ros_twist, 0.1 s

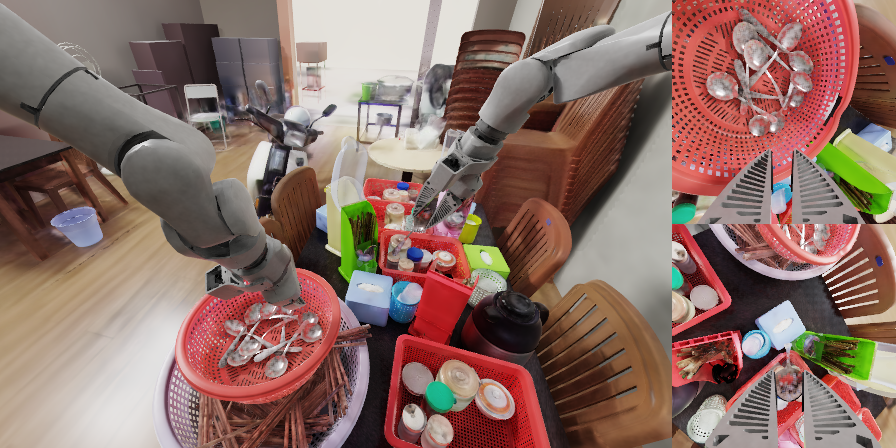R 615 -191 362, 24 24 -94, 69 64 34, 34. L 440 109 274, 42 -17 -89, 89 29 36, 26. Base. Camera 53 25 746, 81 1 -58, 1 -100 1

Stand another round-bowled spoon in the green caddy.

right_twist: {linear: {x: 0.014, y: -0.034, z: 0.007}, angular: {x: -0.31, y: -0.04, z: 0.09}}
right_gripper: {position: 0.000}
left_twist: {linear: {x: -0.035, y: 0.022, z: -0.032}, angular: {x: 0.06, y: 0.13, z: 0.08}}
left_gripper: {position: 0.027}
cmd_vel: {linear: {x: 0.000, y: 0.000}, angular: {z: 0.00}}
